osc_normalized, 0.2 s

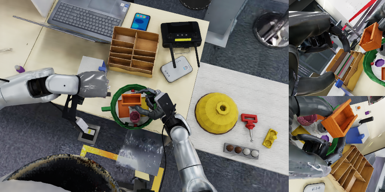R 372 -2 177, -27 96 -10, 96 27 0, 39, tips 68 125 83, 20 164 114, 8 114 53, -11 115 52, -33 111 53. L 354 136 221, 32 5 -95, -5 100 3, 45, tips 50 -105 101, 14 -153 118, -6 -101 57, -21 -103 55, -45 -99 55. Camera 157 -85 1002, 28 7 -96, 26 -97 0

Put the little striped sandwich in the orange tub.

[0.004, 0.001, 0.004, -0.002, -0.002, 0.002, 1.00, 0.000, 0.000, 0.000, 0.000, 0.000, 0.000, 0.000, 0.000, 0.000, 0.000, 0.000, 0.000, 0.000, 0.000, 0.000, 0.025, -0.239, 0.070, 0.003, -0.001, 0.185, -0.03, 0.000, 0.000, 0.000, 0.000, 0.000, 0.000, 0.000, 0.000, 0.000, 0.000, 0.000, 0.000, 0.000, 0.000, 0.000]
